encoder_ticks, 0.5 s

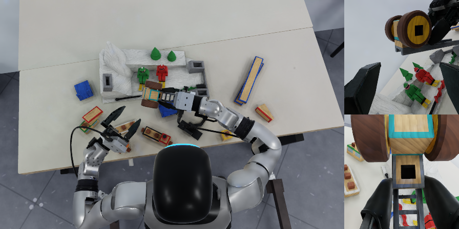R joints -54 -43 45 -9 34 5 21, 308 58 153, 31 94 -13, 90 -24 37, 31. L joints 11 50 11 -11 -12 -43 -25, 246 151 161, 68 -70 20, -40 -59 -70, 64. Camera -32 36 1013, 31 -1 -95, -4 -100 0
1435,1563,2562,1948,2434,2104,2289,31,2170,2612,2172,1918,1907,1557,1769,64

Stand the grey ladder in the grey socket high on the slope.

1500,1725,2517,2121,2304,1662,2268,17,2138,2466,2010,1817,1776,1692,1861,66
